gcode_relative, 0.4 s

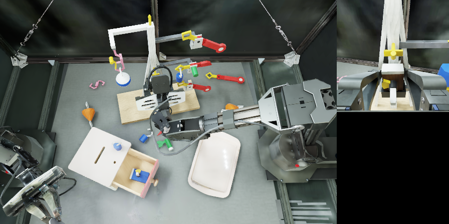R 215 1 174, 94 21 -25, 21 -98 -1, 36. L -201 239 208, -74 -68 -1, -68 74 0, 3. Camera -196 -27 821, 42 -2 -91, -2 -100 1

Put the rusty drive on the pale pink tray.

T1 G91 G1 X1.3 Y-2.3 Z22.6 A1.1 B0.0 C-0.6 S22.0
T2 G91 G1 X0.0 Y0.0 Z0.0 A0.0 B0.0 C0.0 S0.0
